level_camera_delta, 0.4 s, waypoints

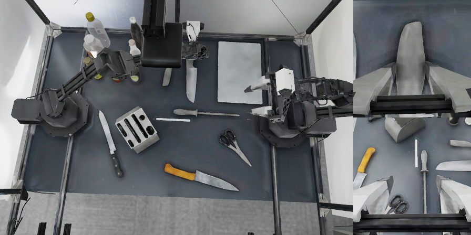R 230 739 257, -81 58 3, 4 0 100, 62. L 66 1023 586, 3 90 43, 100 -1 -5, 40. Camera 1037, 0 96 26, 100 0 0

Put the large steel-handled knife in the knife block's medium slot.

R500500500 L490447490504504502460
